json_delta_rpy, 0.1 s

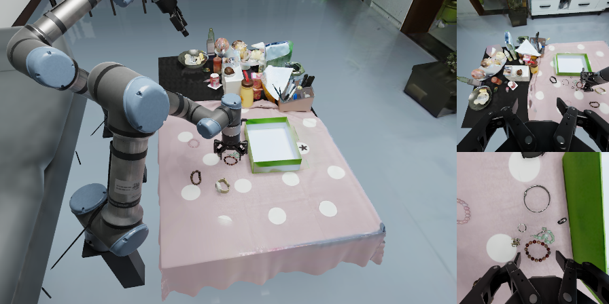R 495 -31 22, 0 0 -100, 98 -22 0, 79. L 371 360 427, 48 3 -87, -1 -100 -4, 88. Camera 337 -904 996, 12 68 -72, 99 -17 0

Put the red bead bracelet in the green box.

{"right": {"position": {"x": 0.0, "y": -0.1, "z": -1.8}}}
